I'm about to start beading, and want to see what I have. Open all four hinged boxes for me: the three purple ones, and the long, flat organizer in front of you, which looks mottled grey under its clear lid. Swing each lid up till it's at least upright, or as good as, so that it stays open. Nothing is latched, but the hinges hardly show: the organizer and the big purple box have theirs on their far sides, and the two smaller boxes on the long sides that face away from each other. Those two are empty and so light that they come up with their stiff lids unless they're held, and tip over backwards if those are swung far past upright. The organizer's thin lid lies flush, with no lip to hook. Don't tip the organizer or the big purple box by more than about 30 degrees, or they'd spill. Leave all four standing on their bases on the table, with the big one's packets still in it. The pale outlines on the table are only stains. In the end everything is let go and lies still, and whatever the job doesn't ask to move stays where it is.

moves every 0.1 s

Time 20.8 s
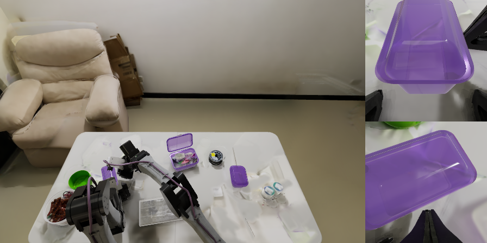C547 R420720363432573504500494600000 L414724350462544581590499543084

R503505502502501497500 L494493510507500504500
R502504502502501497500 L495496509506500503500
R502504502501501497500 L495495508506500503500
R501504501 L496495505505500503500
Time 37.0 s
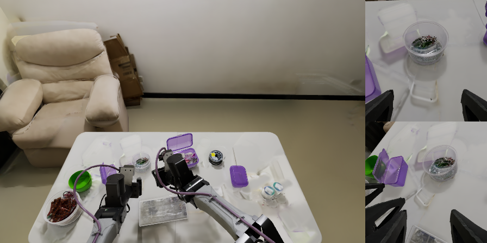C547 R475682345437556554578539550041 L448694346504558582600500494063

R542518498500510493500 L529481510503512501500
R541518497499509492506 L529484510502512501492
R544522496498509492506 L533487510501513501492
R552524494498511491500 L540485511502516501500
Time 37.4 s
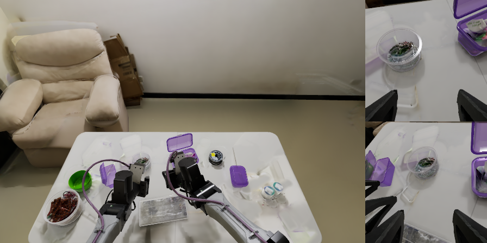C547 R487681344443555561582535545047 L459692347516558580598500480056

R542523495498509492500 L532485511502513501500
R541522494498509492507 L531486511503512501493
R543524494497509492507 L535487511503513501493
R552526493497510491500 L542488512503516501500
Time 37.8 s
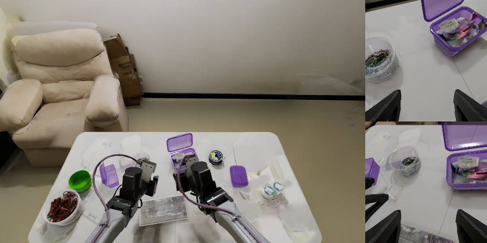C547 R499682343450555567587530540053 L470692348527560576594501466049

R541524494496508492500 L532487512503512500500
R539525493496508492507 L532486513504512500493
R541526492496508492507 L537486513504514500493
R548529489496509492500 L545487514504517500500
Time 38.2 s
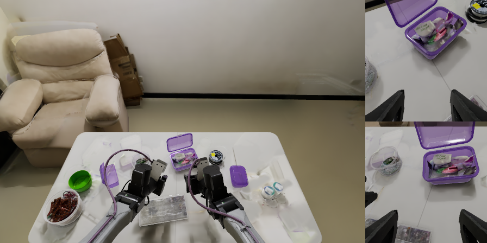C547 R512684342459556572591524533059 L481692349537561570588500453043

R539525491496507494500 L536487513505513499500
R536525491496506494507 L535488514505513499492
R537527491496505495507 L538488514505514499492
R543529489496507495500 L546488516505517499500
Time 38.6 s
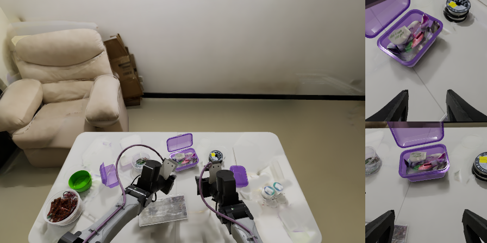C547 R525687341468556577595519525065 L492693349546563562581500441035

R534526490495505496500 L537487515506514498500
R530525491496504496506 L537488514506514498493
R533526491496504496506 L540490514506514498493
R540530490496506495500 L547492516506517498500
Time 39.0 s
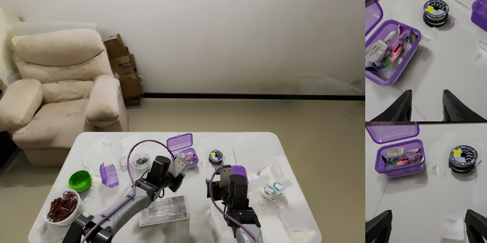C547 R537690340476557579597515518070 L504694350554563555571500430029

R531524492497505496500 L539491514505514497500
R528524493498503497507 L538493514505514497493
R531524494499504497507 L541494514505515497493
R539527494500506497500 L548497515505518497500
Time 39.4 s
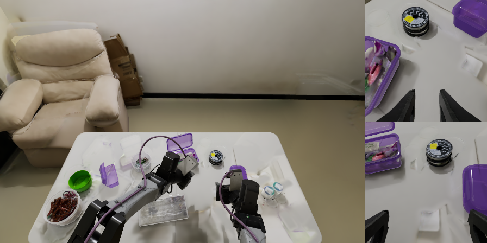C547 R549695338485557581599511511076 L515696352562563546561499420022

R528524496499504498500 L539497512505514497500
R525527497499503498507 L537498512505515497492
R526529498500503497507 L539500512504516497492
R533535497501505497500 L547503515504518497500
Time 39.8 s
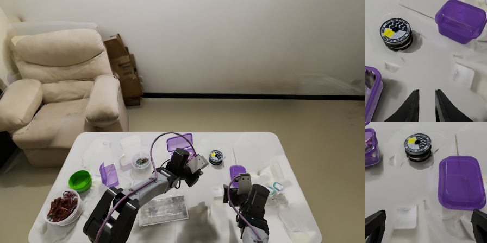C547 R559701337492556582600507505083 L526698355569562537549499413015

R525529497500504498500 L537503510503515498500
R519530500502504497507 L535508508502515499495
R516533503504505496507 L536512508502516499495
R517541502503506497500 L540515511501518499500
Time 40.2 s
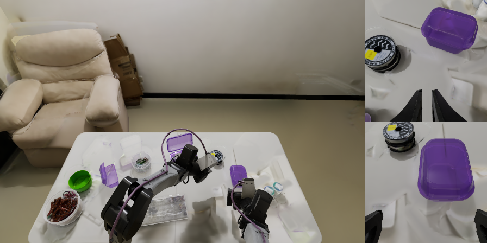C547 R564712337496557582600505501089 L537701357574562528536500407009

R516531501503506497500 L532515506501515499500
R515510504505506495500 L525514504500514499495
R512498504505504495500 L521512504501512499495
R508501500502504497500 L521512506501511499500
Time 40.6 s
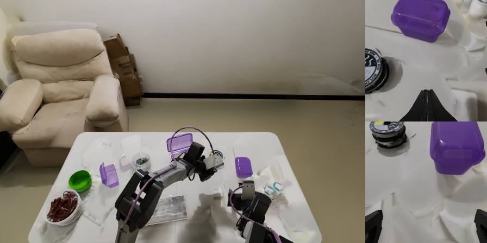C547 R567715339500553585600501499089 L544705359576562519524499403000

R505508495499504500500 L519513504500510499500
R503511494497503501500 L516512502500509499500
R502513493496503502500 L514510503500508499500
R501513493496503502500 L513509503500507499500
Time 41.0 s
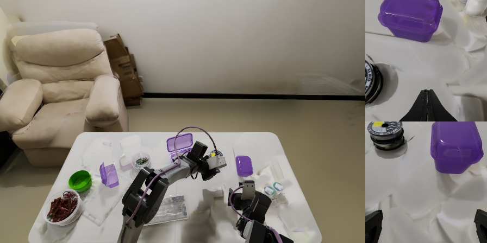C547 R568716339501552585600500498089 L548708360577562513518499402000

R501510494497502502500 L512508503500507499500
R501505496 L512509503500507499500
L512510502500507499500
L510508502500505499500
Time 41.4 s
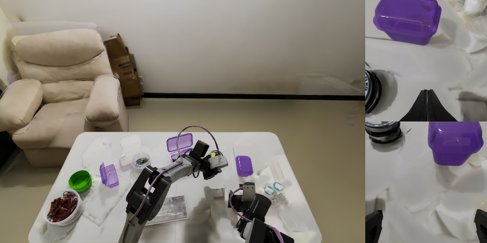C547 R568717338502554584600501496089 L550710360578562510514499401000

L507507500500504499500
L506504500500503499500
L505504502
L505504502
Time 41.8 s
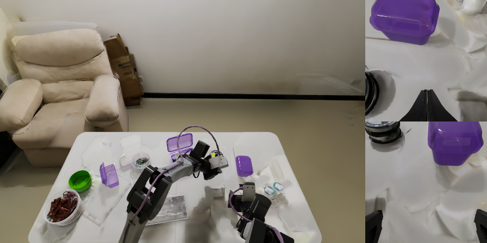C547 R568717338502554584600501496089 L550710360578562509512499401000

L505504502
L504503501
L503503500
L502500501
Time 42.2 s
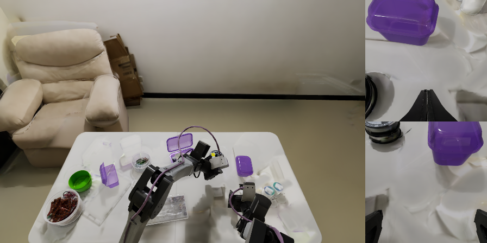C547 R568717338502554584600501496089 L551712360578562508511499401000

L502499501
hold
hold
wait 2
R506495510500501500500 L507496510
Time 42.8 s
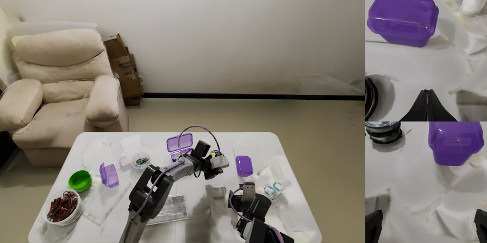C547 R568717338502554584600502497089 L552711361579561507510499401000

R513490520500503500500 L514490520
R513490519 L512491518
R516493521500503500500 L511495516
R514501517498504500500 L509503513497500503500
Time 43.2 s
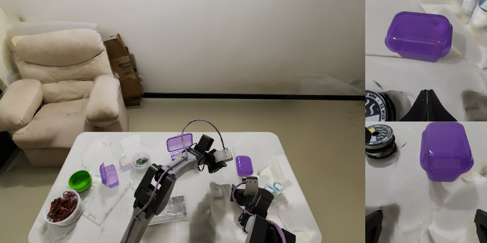C547 R572714344503552585600502495089 L557707368580560509510501401000

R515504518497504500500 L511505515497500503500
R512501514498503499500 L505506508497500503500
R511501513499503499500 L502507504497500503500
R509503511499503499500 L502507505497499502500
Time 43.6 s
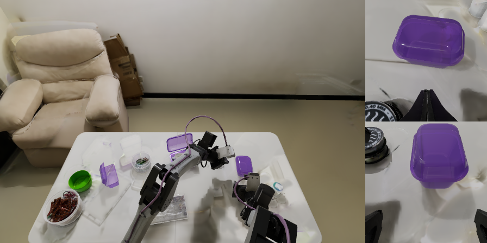C547 R575715348504553584600503493089 L560708372579561508510500401000

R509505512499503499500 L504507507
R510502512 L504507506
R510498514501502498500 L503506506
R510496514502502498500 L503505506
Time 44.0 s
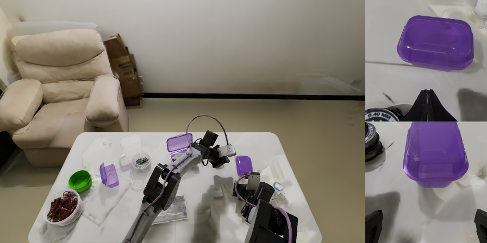C547 R576717350505555583600504492089 L562709375579561508510500401000

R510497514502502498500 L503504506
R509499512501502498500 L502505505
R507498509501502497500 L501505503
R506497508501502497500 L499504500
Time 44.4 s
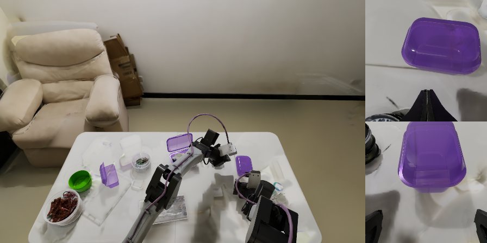C547 R577717351505555583600504491089 L563710376579561508510500401000

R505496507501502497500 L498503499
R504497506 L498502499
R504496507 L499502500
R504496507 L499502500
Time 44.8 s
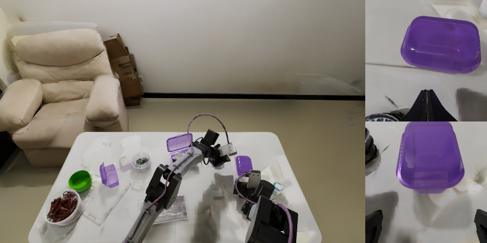C547 R578717352506555583599503490089 L563710376579561508510499401000

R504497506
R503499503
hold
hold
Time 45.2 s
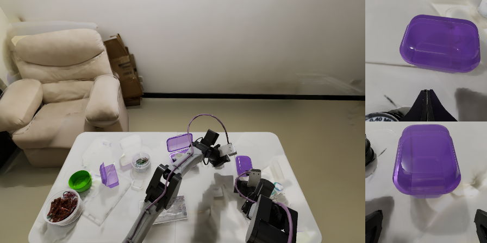C547 R579717353508554584599502489089 L563711376579561507510499401000

hold
hold
R499505505504499500500 L503508498500497503500
R500511511507498500500 L506515495501494507500
